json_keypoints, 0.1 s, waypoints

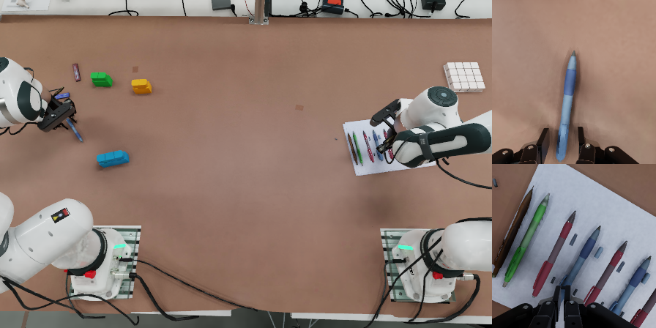R 353 -445 47, -1 -2 -100, 58 -81 1, 8. L 469 734 14, 0 -1 -100, -73 69 0, 36. Camera -38 56 1038, 32 0 -95, 0 -100 0
{"right": {"points": [354.3, -442.8, 167.2, 345.2, -433.4, 47.1, 361.7, -456.5, 47.4]}, "left": {"points": [469.6, 734.5, 134.5, 448.9, 753.0, 14.4, 489.4, 714.6, 14.5]}}

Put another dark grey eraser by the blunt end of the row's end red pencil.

{"right": {"points": [359.9, -498.9, 168.4, 350.7, -493.8, 48.4, 367.5, -504.6, 48.4]}, "left": {"points": [469.8, 734.9, 135.1, 448.8, 753.6, 15.1, 489.4, 714.9, 15.1]}}
